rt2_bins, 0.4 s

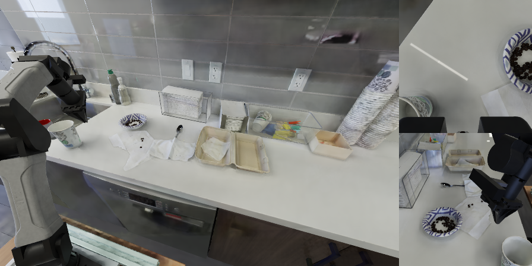R 382 265 132, 39 24 -89, 56 -83 2, 6. Camera 22 -369 482, 76 22 -61, 30 -95 3

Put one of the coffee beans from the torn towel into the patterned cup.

0 104 175 120 129 125 157 253
